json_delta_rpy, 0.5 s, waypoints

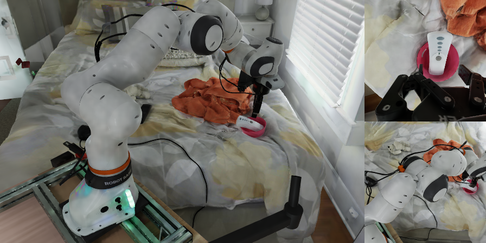R 745 30 111, 2 13 -99, 84 54 9, 72. Camera -284 -615 825, 56 62 -55, 74 -67 0

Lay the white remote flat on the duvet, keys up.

{"arm": {"position": {"x": 1.6, "y": 23.9, "z": -75.9}, "rotation": {"roll": 0.8, "pitch": -2.9, "yaw": -1.1}}}
